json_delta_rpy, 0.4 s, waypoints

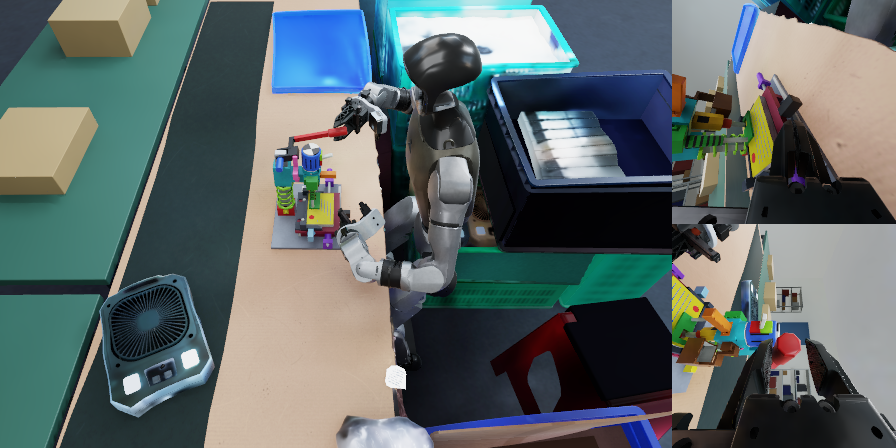R 217 -86 246, 60 80 1, 1 -1 100, 34. L 197 28 49, 7 -87 -49, -52 39 -76, 0. Camera 260 737 948, -3 -61 -79, -100 5 0

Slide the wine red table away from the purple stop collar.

{"right": {"rotation": {"roll": 0.0, "pitch": 0.1, "yaw": 0.0}, "grip": 0.41}, "left": {"position": {"x": -2.5, "y": -4.2, "z": -8.0}, "rotation": {"roll": 0.5, "pitch": 0.4, "yaw": -1.1}}}
